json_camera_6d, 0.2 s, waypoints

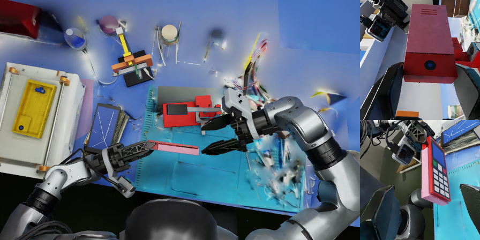R 57 41 663, -90 31 30, 6 -60 80, 67. L -64 59 714, 94 -34 4, 1 17 99, 50. Camera 873, 1 -14 -99
{"right": {"position": [0.057, 0.041, 0.663], "rotation": [-0.428, -0.737, -0.523, 0.064, -0.602, 0.796], "gripper": 0.067}, "left": {"position": [-0.064, 0.059, 0.714], "rotation": [0.340, 0.927, -0.160, 0.012, 0.166, 0.986], "gripper": 0.050}}

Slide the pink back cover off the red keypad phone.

{"right": {"position": [0.064, 0.048, 0.672], "rotation": [-0.431, -0.703, -0.566, 0.091, -0.658, 0.748], "gripper": 0.068}, "left": {"position": [-0.059, 0.069, 0.727], "rotation": [0.336, 0.893, -0.299, -0.010, 0.321, 0.947], "gripper": 0.034}}
